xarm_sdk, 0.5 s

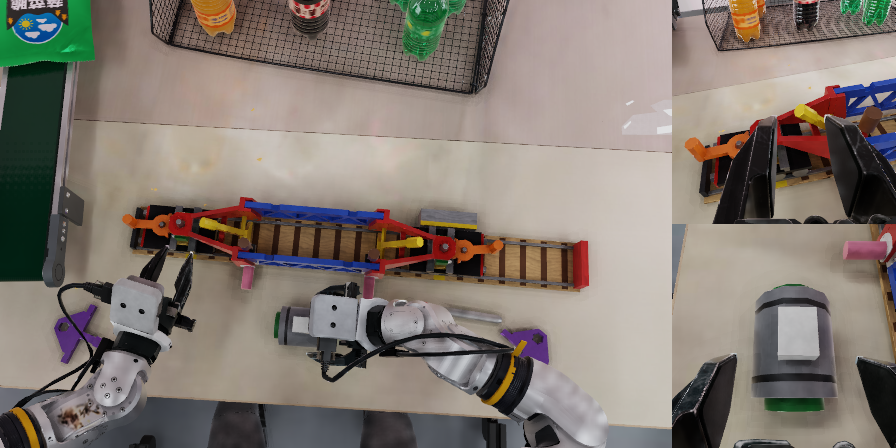R 214 -1 50, 3 71 -71, 100 -5 -1, 68. L 282 171 138, 94 -21 -27, -23 -97 -6, 26. Camera 139 -29 850, 26 1 -97, 3 -100 0
right.set_servo_cartesian([213.7, -0.7, 50.4, -179.6, -44.9, 86.6])
right.set_gripper_position(711)
left.set_servo_cartesian([281.7, 171.4, 137.9, -167.8, -73.9, -25.1])
left.set_gripper_position(269)

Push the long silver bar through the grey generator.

right.set_servo_cartesian([214.1, -12.9, 69.3, -179.3, -44.5, 86.4])
right.set_gripper_position(718)
left.set_servo_cartesian([281.7, 171.4, 137.9, -167.5, -73.9, -25.3])
left.set_gripper_position(275)
